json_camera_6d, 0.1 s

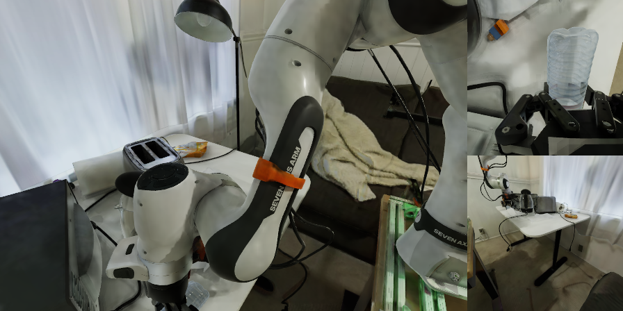R -129 337 460, -9 91 41, 78 32 -54, 58. Camera 552, 0 -86 -51
{"arm": {"position": [-0.129, 0.337, 0.460], "rotation": [0.619, -0.275, 0.735, 0.780, 0.320, -0.538], "gripper": 0.058}}

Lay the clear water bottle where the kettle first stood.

{"arm": {"position": [-0.127, 0.336, 0.460], "rotation": [0.613, -0.278, 0.740, 0.785, 0.317, -0.532], "gripper": 0.086}}
